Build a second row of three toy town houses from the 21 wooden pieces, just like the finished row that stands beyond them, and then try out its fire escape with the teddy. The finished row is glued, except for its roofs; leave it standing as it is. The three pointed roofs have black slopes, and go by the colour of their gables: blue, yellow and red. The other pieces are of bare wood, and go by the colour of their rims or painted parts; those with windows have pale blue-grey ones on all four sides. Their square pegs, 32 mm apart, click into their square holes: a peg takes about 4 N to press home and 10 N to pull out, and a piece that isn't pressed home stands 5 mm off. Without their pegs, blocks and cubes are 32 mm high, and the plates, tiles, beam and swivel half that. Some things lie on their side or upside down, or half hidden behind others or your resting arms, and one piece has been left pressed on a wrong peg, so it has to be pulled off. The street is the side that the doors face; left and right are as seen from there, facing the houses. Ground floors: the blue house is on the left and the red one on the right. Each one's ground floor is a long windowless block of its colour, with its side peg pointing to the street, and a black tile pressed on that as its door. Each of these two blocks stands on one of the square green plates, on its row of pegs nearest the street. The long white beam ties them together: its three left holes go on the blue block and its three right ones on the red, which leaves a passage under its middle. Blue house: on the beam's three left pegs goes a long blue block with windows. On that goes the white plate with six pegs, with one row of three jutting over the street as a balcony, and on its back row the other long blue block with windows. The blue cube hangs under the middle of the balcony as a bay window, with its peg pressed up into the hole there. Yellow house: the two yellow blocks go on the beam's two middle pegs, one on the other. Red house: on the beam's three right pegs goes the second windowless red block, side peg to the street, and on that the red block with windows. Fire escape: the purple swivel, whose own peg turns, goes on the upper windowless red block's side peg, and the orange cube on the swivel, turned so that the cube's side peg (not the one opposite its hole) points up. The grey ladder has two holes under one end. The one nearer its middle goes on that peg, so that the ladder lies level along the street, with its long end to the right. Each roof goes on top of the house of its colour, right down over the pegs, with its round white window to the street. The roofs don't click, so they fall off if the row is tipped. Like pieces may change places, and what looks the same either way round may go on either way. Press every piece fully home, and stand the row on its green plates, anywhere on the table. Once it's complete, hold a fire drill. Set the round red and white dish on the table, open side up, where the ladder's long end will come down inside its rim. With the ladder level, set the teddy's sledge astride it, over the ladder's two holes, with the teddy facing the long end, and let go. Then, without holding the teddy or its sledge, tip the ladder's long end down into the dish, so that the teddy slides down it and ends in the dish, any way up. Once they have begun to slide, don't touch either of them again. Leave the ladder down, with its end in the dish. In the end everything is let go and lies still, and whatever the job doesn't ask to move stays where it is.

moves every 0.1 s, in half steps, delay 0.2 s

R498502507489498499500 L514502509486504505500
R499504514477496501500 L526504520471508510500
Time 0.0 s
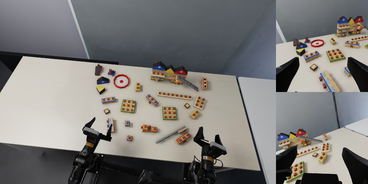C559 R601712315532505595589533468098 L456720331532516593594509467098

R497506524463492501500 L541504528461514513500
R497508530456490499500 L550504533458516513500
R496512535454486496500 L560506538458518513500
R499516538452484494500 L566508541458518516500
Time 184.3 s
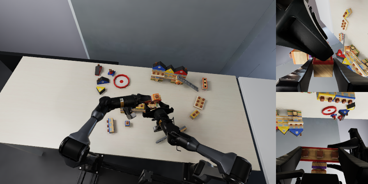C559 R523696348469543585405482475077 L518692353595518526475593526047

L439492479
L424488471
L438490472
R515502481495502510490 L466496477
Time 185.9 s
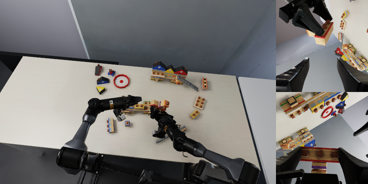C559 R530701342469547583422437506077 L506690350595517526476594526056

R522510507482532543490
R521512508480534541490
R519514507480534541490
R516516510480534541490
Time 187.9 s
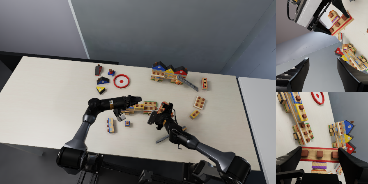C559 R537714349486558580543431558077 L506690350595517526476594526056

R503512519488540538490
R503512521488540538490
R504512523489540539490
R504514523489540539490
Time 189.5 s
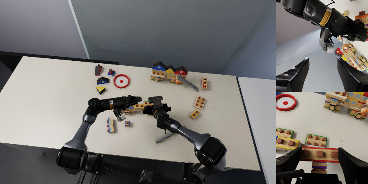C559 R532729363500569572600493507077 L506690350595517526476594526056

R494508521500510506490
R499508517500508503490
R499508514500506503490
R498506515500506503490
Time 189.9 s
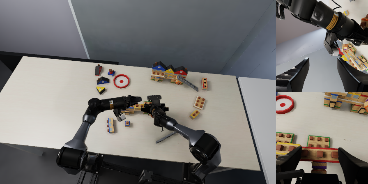C559 R530733365501571571600498500077 L506690350595517526476594526056

R498506515
R498502513
R501498510
R501492510
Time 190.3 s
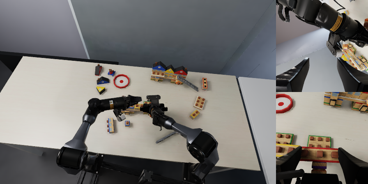C559 R529736366503571570600498498077 L506690350595517526476593526056

R501492507
R501492507
R501492507
R502494506
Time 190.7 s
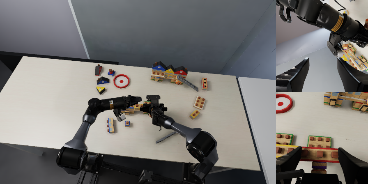C559 R529736367502571570600498498077 L506690350595517526476593526056

R504496504
R503498503
hold
hold
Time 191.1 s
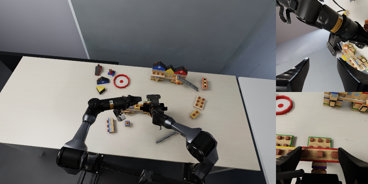C559 R529735368503571570600499497077 L506690350595517526476593526056

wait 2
R497504497
R493506495503502500490
R495512497
R495516497
R498516494
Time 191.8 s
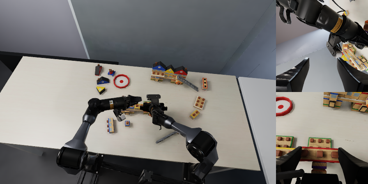C559 R529735368502570571600500496077 L506690350595517526476593526056

R499514493
R499510493
R498510491
R498508491
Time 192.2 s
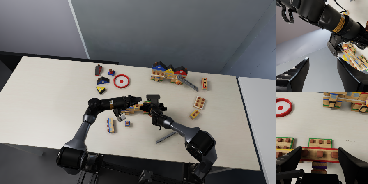C559 R529736368503569572600500495077 L506690350595517526476593526056

R498508491
R499508493
R502506496
R500504497
R502504496
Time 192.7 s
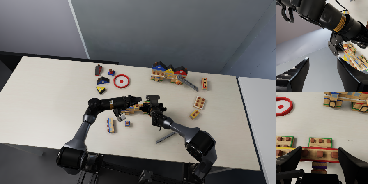C559 R528736368503569572600500496077 L506690350595517526476593526056

R501504499
R501504499
R501504499
R500504497
R501504499
hold
R501504499
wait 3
R500502497
R500502494
R500502494
R499502496
hold
R497494503
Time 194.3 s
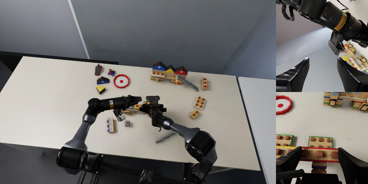C559 R529738367503570571600500495077 L506690350595517526476593526056

R497494503
R498494504
R497494503
R497494503
R498494504
R500494503
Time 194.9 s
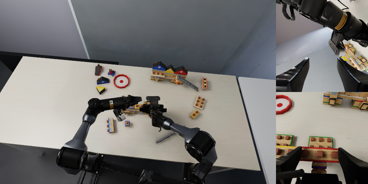C559 R529738367503570571600500496077 L506690350595517526476593526056

R499496501
R499496501
R499496501
R500496503
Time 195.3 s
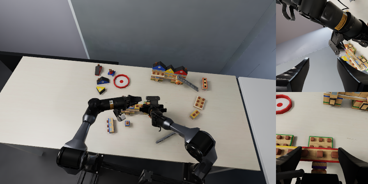C559 R529737367503570571600499496077 L506690350595517526476593526056

R500496503
R499496501
R499496501
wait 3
R499504501
R499508501
R506536492495502497490
R512564484486504493490
R518586476481506493490
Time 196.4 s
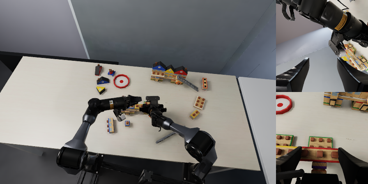C559 R529738367504570572600498496077 L506690350595517526476593526056

R528610465474508488490
R535632453468510485490
R541644447464510484490
R549652438463512482490
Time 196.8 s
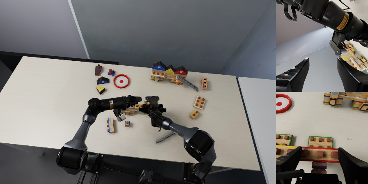C559 R529739367504570571600498496077 L506690350595517526476593526056

R549646438463510482490
R550642439464510481490
R550642439464510481490
R552642441464510481490
R552642441464510481490
R552642441464510481490
R550642439464510481490
R550642439464510481490
R552642441464510481490
R552642441464510481490
R552642441464510481490
R552642441464510481490
R552642441464510481490
R500500500500500500490
hold
R503514497495500497490
R502522496492500497490
R500524494493500495490
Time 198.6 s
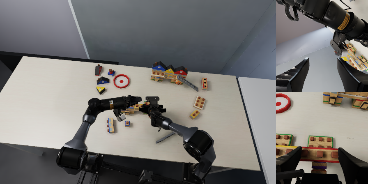C559 R528739367504570571600499495077 L506690350595517526476593526056

R503524495495500497490
R503524495495500497490
R503524495495500497490
R503520495497498497490
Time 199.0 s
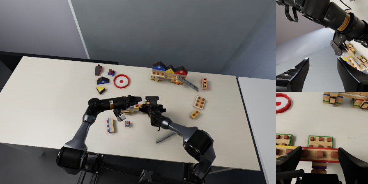C559 R528739367504571571600499495077 L506690350595517526476593526056

R502514496
R502514496499498499515
R503514495499498499515
R502502490499498499511
R501486483
R501470477
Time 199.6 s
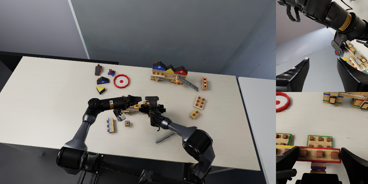C559 R528740367505571571600497495090 L506690350595517526476593526056

R503454473
R532452479491504508500
R564456488484506515500
R574466496482508516500
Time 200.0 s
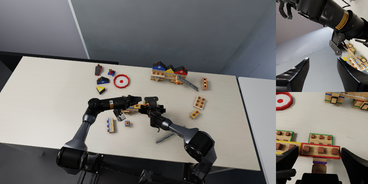C559 R528737365504572570600496498091 L506690350595517526476593526056

R579478499480506523500
R576484502481502527500
R569486506484500527500
R569488508492502531500
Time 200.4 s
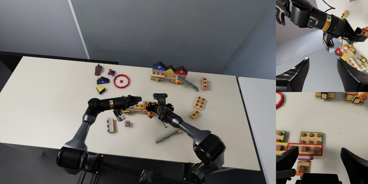C559 R540733364502579561600502494091 L506690350595517526476593526056

R572490511498502534500
R573488513502504533500
R576488516510508529500
R577488517515510526500
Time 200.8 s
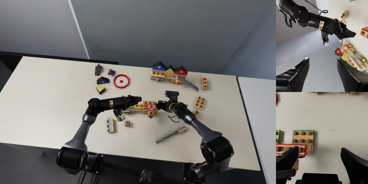C559 R552734365490584553598516493091 L506690350595517526476593526056

R575488519520512522500
R580488520523516514478
R585488524525520507478
R591490524525522502488
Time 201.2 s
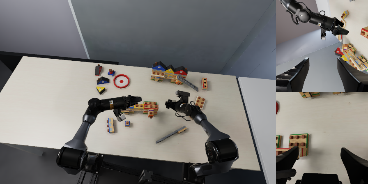C559 R565735367480579558594531490082 L506690350595517526476593526056

R596492524524524494500
R598498523519526488500
R599502522515528484500
R601510520510528481500
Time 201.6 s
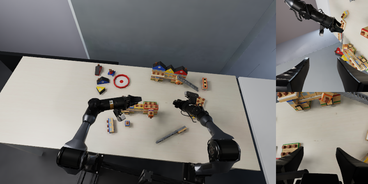C559 R578735371487572568594531485070 L506690350595517526476593526056

R602516519506528479500
R602518516503528479500
R602518519503526479500
R601514523501526477500
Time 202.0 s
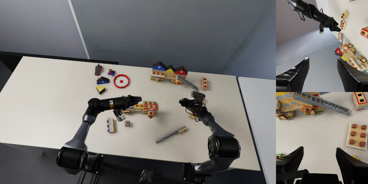C559 R592739374503571570594521474070 L506690350595517526476593526056

R599512524500524476500
R591516524497522479500
R580518520495522483500
R568518517495520486500
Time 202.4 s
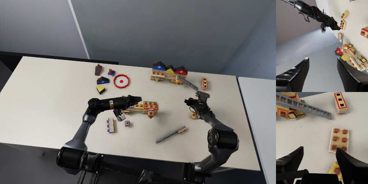C559 R605743378518570569594509466070 L506690350595517526476593526056

R557514513496518490500
R549508510498514491500
R537502505499512493500
R530502503499510496500
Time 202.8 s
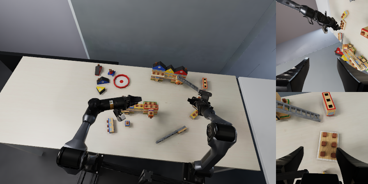C559 R613747381527571565592502460070 L506690350595517526476593526056

R527504503500510497500
R525504504499510499500
R525504504499510499500
R525504504499510499500
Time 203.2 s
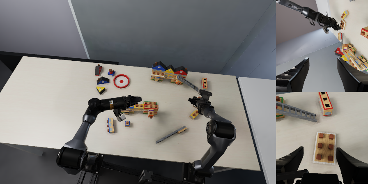C559 R615749382529572563591499459070 L506690350595517526476593526056

R525506502500510500500
R521500500501508499500
R520496498501508499500
R517490498504508499500
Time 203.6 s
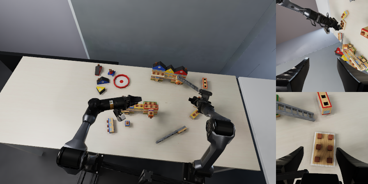C559 R616751382530573561591498458070 L506690350595517526476593526056

R516490500504508499500
R514490498503508500500
R516492497501508499500
R513492497501506499500
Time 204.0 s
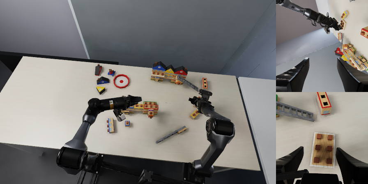C559 R617752383531573561590498457070 L506690350595517526476593526056

R510492499
R504494502
R501494501
R499494501
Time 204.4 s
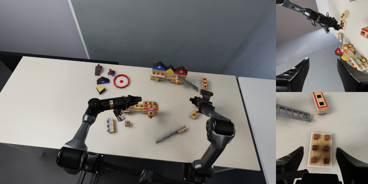C559 R619752382533573560589498455070 L506690350595517526476593526056

R499494501
R499496501
hold
hold
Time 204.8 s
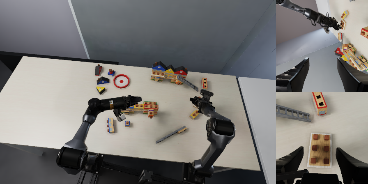C559 R619751382533573561589498455070 L506690350595517526476593526056

hold
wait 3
R505510509503500500500
R509520513
R512526516506500500500
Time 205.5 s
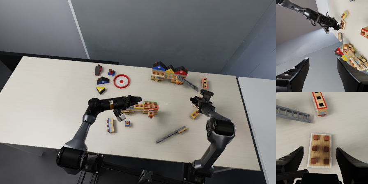C559 R619751382533572561589498454070 L505690350595517526476593526056

R512532513
R511532509
R511530506
R510528505
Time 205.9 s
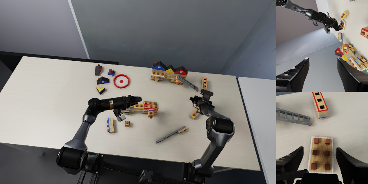C559 R619753385532570564589500455070 L505690350595517526476593526056

R510528505
R510528505
R510524502
R509518498
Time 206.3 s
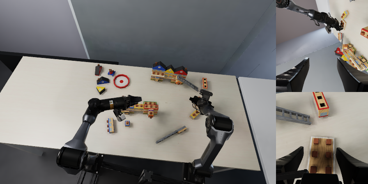C559 R620756386532570564589500455070 L505690350595517526476593526056

R507514496
R507512496
R507512496
R507514496
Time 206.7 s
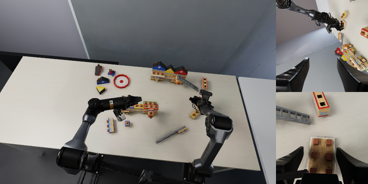C559 R620757387532570564589500455070 L505690350595517526476593526056

R504510496
R503506497
hold
hold
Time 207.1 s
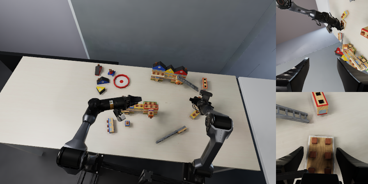C559 R621758386532571563589500455070 L505690350595517526476593526056

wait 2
R500500500500500500465 L479502497493486495500
R500500500500500500465 L459506493488472489500
R500500500500500500478 L452508494480462483500
R500500500500500500490 L455508500476460479500
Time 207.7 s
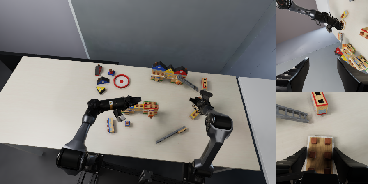C559 R621758386533571563589499455051 L504690349594517528476594524056

R500500500500500500490 L460510503470460476500
R500500500500500500490 L461512505469462474500
L464514505468464473500
L466514504468466473500
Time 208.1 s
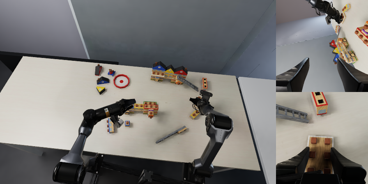C559 R621758386533571563589499454045 L497693347588513545481598508056

L469516504468466470500
L470516502468468470500
L472518501467470468500
L470518502465472467500
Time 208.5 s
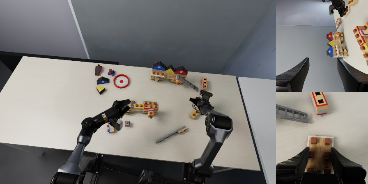C559 R621758386533571563589499454045 L492696347580510559496599489056

L472520501465474467500
L473520500465474467500
L473520500465476467500
L473520500464476465500
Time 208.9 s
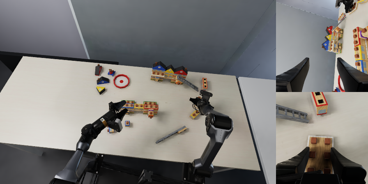C559 R621758386533571563589499454045 L487700346571510570517594470056

L474520501464478465500
L476522500464478465500
L476522500462478467500
L476522500462478467500
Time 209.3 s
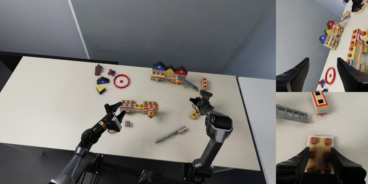C559 R621758386533571563589499454045 L484703345564511576535584459056

L476524500461478465500
L477524499464480465500
L479524497464480465500
L479524497464480465500
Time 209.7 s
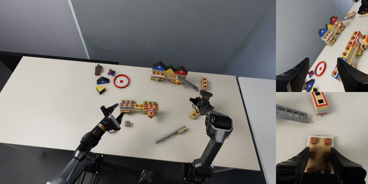C559 R621758386533571563589499454045 L479707345556516581556565449056

L479524497462480467500
L479524497462480467500
L480524496462478467500
L482522497462478467500
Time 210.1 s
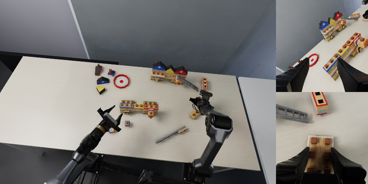C559 R621758386533571563589499454045 L476711344550523583571543445056

L483522496464478468500
L485520498465478467500
R496470498506500500490 L486514499468478470500
R490440498508498501490 L487510498472478471500
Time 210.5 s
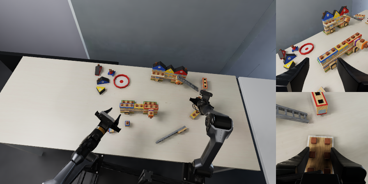C559 R621758386533571563589499454045 L472716343544533583583519448056

R489434496511498501490 L492504499477482477500
R471426491512494505490 L493504498481484479500
R453430483511490509490 L494502500483484481500
R439428479512488511490 L494504500481482479500
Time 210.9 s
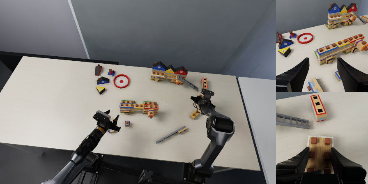C559 R621751386533567566589501454045 L470719343540540583589502455056

R450448486508490509490 L497498500488488487500
R440454486508488512490 L496500501487488488500
R429456480506484513490 L496500501487486488500
R417452475507482517490 L494504502484484485500
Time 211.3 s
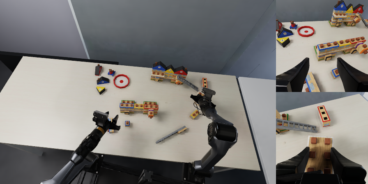C559 R615740384528564572590508458045 L469721343537545581593488465056

R435464480503484513490 L497502503488488489500
R429468480503484513490 L497504503486488491500
R422468475502482514490 L497506503484486490500
R410464470502480517490 L494508502481484487500
